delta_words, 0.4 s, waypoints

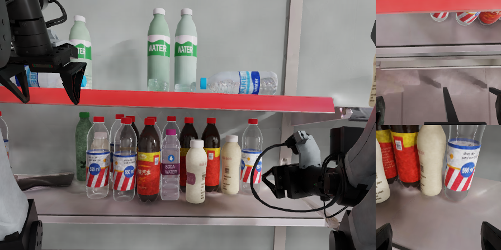R 228 176 538, -32 22 92, 94 -4 34, 80. L -274 -3 454, -1 89 46, 100 1 -1, 98. Camera 297, 0 10 99, 100 -2 0

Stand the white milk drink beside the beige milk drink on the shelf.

R left 156 down 34 away 49 tipaway 1 ccw 7 tipleft 3 open 1 L right 0
